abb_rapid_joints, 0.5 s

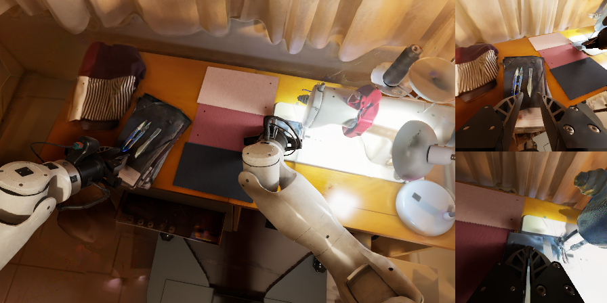R joints -63 -80 39 -84 57 35 -68, 530 -54 10, 75 -18 -64, -6 -98 21, 0. L joints -23 17 46 -119 -64 25 -10, 383 330 95, 63 -33 -70, -45 -89 0, 26. Camera 117 32 800, 39 5 -92, 11 -99 -1
T_ROB_R: MoveAbsJ [-62.7,-79.7,38.7,-84.4,56.7,35.1,-67.6], vmax, fine, tool0;
T_ROB_R: g_MoveTo 0.0;
T_ROB_L: MoveAbsJ [-22.7,16.8,45.9,-118.6,-63.8,25.5,-9.7], vmax, fine, tool0;
T_ROB_L: g_MoveTo 26.0;

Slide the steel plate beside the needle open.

T_ROB_R: MoveAbsJ [-61.9,-82.7,37.9,-81.2,56.7,35.1,-68.2], vmax, fine, tool0;
T_ROB_L: MoveAbsJ [-22.6,16.8,45.9,-118.7,-63.8,25.5,-9.7], vmax, fine, tool0;
T_ROB_L: g_MoveTo 26.9;
